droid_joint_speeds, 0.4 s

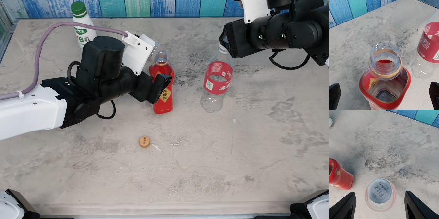R joints 24 75 77 -44 1 0, 344 -150 289, 68 30 -67, 40 -92 0, 49. L joints -40 82 48 8 0 1, 335 26 193, 69 -58 -44, -64 -77 0, 90. Camera -114 0 700, 55 0 -83, 0 -100 0

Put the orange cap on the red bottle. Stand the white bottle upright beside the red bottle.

[0.25, -0.19, -0.39, 0.09, 0.02, 0.04, 0.46, 0.30, -0.31, -0.35, 0.15, 0.05, 0.03, 0.09]
